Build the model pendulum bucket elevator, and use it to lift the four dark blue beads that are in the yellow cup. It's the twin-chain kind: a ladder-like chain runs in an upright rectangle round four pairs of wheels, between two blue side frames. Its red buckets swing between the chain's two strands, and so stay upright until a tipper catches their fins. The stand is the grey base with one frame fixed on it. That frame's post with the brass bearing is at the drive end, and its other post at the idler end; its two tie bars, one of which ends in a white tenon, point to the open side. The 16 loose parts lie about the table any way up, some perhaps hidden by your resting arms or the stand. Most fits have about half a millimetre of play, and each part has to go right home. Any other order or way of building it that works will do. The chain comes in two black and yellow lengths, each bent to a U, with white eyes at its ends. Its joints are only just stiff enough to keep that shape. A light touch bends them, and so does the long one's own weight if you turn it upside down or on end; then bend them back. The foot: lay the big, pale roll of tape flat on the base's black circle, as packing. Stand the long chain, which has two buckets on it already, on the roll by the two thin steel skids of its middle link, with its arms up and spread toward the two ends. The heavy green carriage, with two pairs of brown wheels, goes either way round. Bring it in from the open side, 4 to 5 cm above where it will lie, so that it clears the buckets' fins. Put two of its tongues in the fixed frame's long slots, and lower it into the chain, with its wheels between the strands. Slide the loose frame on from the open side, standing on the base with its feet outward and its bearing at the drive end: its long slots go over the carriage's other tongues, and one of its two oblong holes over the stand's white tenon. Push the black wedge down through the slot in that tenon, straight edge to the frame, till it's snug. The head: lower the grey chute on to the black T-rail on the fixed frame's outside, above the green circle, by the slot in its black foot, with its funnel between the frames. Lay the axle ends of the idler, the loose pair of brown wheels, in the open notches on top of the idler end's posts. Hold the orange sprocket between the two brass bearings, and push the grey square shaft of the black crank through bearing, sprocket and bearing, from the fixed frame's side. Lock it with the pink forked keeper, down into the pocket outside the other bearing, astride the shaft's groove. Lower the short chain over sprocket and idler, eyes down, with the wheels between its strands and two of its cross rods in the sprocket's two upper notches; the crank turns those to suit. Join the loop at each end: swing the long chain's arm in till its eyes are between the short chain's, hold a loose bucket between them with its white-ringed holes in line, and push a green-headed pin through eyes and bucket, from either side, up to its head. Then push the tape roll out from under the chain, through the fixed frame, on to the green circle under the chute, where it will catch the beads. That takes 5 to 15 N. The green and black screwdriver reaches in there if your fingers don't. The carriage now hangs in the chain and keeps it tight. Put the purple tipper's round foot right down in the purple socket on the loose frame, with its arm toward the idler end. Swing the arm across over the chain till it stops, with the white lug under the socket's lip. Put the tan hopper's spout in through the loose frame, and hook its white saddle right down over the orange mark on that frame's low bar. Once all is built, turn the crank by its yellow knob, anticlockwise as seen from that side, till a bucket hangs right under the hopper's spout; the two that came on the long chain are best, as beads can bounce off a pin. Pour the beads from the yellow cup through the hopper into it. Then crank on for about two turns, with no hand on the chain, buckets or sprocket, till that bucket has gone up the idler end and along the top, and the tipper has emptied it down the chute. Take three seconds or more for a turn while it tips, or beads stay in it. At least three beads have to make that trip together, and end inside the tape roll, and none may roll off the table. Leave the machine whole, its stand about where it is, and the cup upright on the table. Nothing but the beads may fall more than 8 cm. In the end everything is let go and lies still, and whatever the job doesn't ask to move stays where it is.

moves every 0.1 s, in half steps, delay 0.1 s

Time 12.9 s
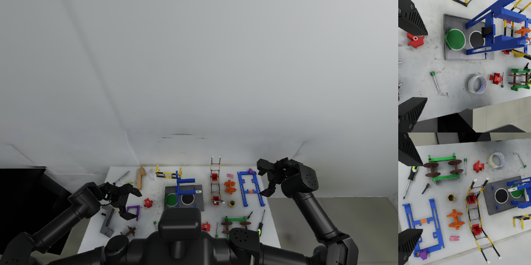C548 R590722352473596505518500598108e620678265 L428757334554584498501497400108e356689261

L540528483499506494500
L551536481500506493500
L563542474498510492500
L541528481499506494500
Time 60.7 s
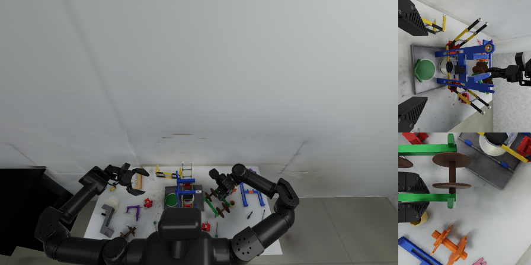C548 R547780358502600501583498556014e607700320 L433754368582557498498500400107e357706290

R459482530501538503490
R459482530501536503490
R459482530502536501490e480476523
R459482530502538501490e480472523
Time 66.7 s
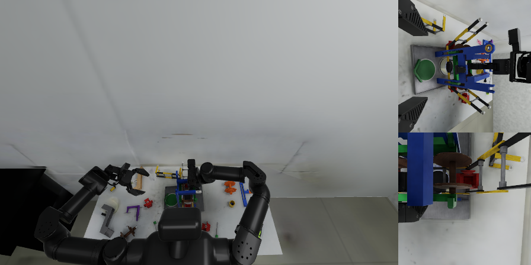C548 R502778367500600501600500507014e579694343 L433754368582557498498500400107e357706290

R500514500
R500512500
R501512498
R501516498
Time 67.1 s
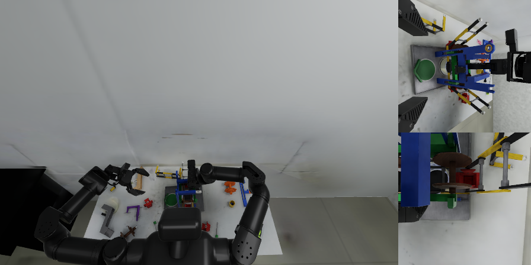C548 R502781367500600500600500507014e578695343 L433754368582557498498500400107e357706290

R501514498
R501514498
R500514500
R501514498
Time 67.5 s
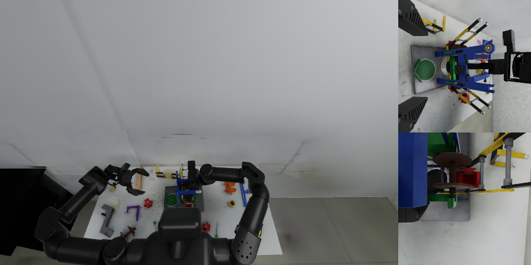C548 R502783367500600501600500507014e578696343 L433754368582557498498500400107e357706290

R501514498
R501514498
R501512498e501516498
R501508498e501514498
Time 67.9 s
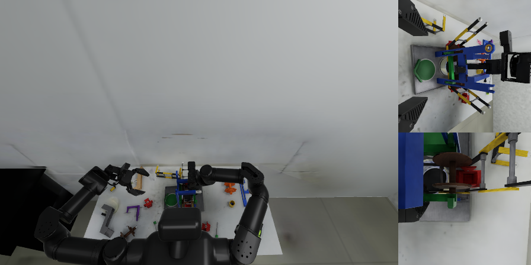C548 R502785367500600501600500507014e578697343 L433754368582557498498500400107e357706290

R501504498
R501504498
R501504498
R503504499
R500500500
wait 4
R500500500500500500514
R500500500500500500511
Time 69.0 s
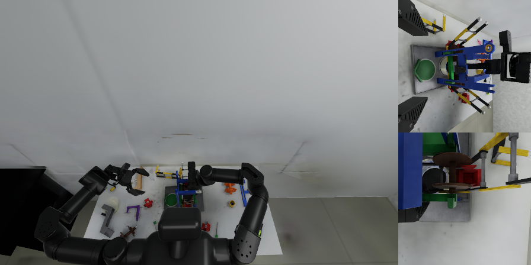C548 R501786367500600501600500507015e578699343 L433754368582557498498500400107e357706290

R500500500500500500509
hold
hold
hold
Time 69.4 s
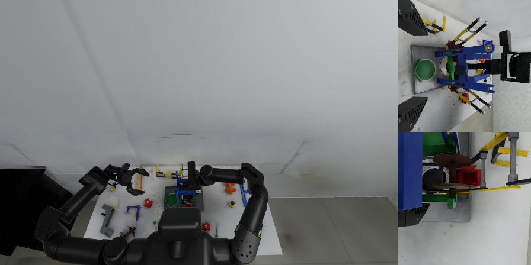C548 R501786367500600501600500507024e578698343 L433754368582557498498500400107e357706290

hold
R501476498
R501450498
R502434504
R505436503
R534458506
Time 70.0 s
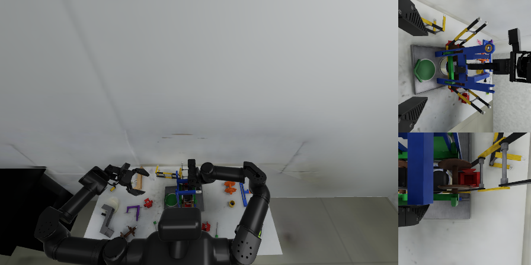C548 R502777367500600500600500507024e580695342 L433754368582557498498500400107e357706290

R560478511
R566490510501502498500
R566500510
R571506508
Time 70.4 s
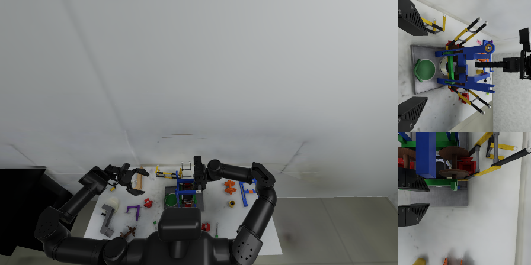C548 R512772369500600501600500507024e587693338 L433754368582557498498500400107e357706290

R575510509501502498500
R546506506
R546506504
R559508505e533488471
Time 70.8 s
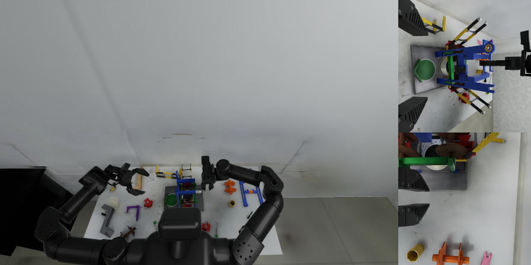C548 R524774371501600502600499507024e595693333 L433754368582557498498500400107e357706290

R576512512501504498500e537488465
R549506509
R548506507
R559506508
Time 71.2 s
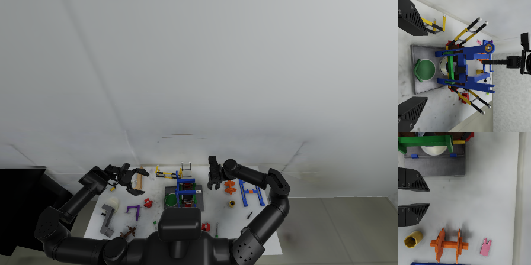C548 R535775372502600502600498506024e600692328 L433754368582557498498500400107e357706290

R578510513
R546506506
R546506506503502499500
R559508508
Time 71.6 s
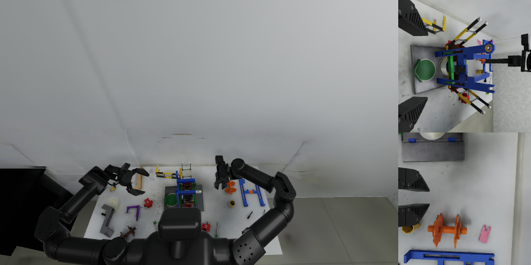C548 R545777374502600502600498505024e604692323 L433754368582557498498500400107e357706290

R577510510
R546506506
R546506506
R559508508501502498500
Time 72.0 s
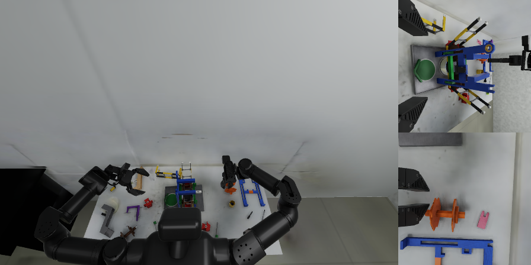C548 R556778376502600504600498505024e608693319 L433754368582557498498500400107e357706290

R578510513
R544506505
R546506506
R559510508
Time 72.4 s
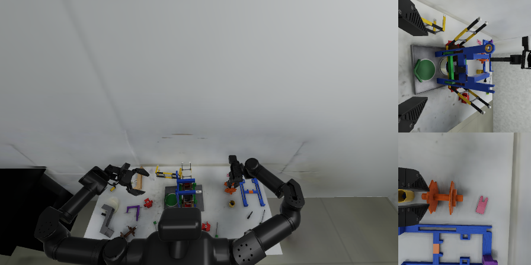C548 R567780378503600504600497504024e611694315 L433754368582557498498500400107e357706290

R578510513
R546506506
R537516517500504500500
R542530527
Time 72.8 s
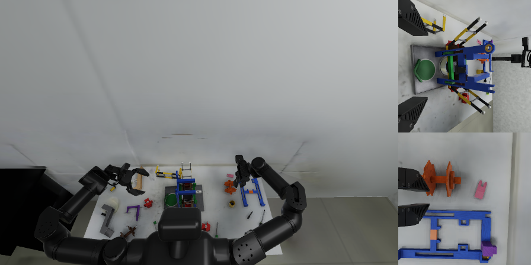C548 R579782380503600504600497504024e612694314 L433754368582557498498500400107e357706290

R550536530497502501500
R530522517
R520520518497502501500
R516524520496502502500
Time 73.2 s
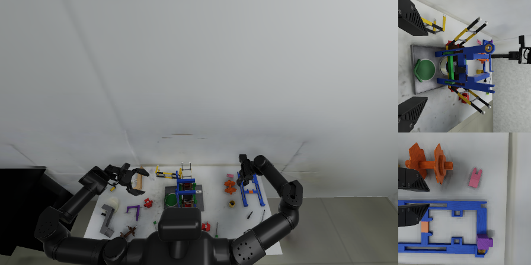C548 R587787385502600503600498503024e609695317 L433754368582557498498500400107e357706290

R517524518
R513518516
R510514511
R506512509497500501500
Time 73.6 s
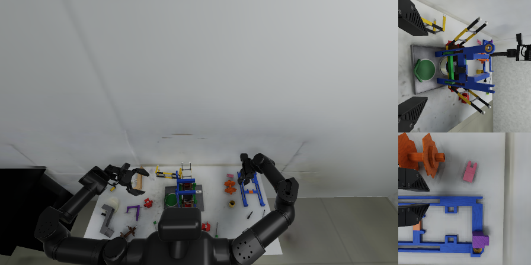C548 R590791389501600502600499502024e606696321 L433754368582557498498500400107e357706290

R507512507
R506512509
R507512507
R504510508497500501500
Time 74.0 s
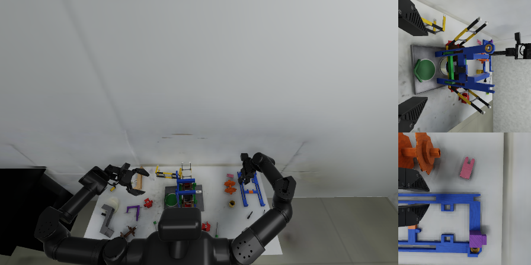C548 R591793390501600501600499502024e604697324 L433754368582557498498500400107e357706290

R502506504e491494511
hold
hold
hold
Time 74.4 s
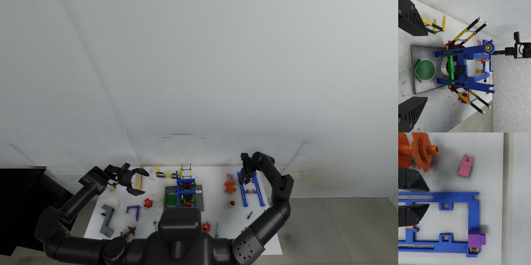C548 R592794391501600500600499502024e603697326 L433754368582557498498500400107e357706290

hold
hold
R498514499500500500511
R500530500500500500511
R501526496500500500508
